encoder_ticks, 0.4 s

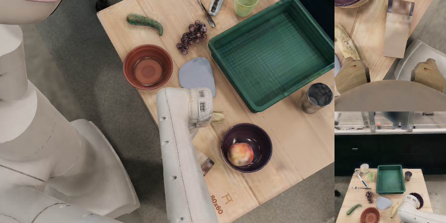R joints -49 50 89 116 -53 74 -52, 308 -118 80, 0 0 -100, -90 -44 0, 141. Camera 147 -332 1156, 15 27 -95, 86 -51 -1
1493,2614,3064,3371,1445,2893,1451,141

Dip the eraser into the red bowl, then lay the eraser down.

1433,2625,3072,3373,1437,2899,1488,141
